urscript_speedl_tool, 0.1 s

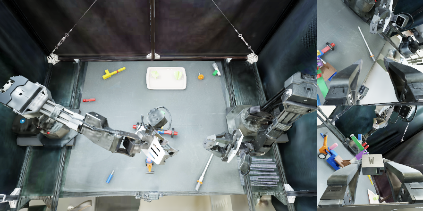R 204 762 189, -98 -17 4, 17 -83 53, 37. L 53 681 154, 75 65 11, 52 -47 -71, 44. Camera 974, 1 91 42, 100 -2 0

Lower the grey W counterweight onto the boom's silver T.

speedl(in_tool([0.000, 0.000, 0.000, 0.00, 0.00, 0.00]), a=5) # right
rq_move(255) # right
speedl(in_tool([0.021, 0.012, 0.091, -0.14, 0.29, 0.09]), a=5) # left
rq_move(71) # left
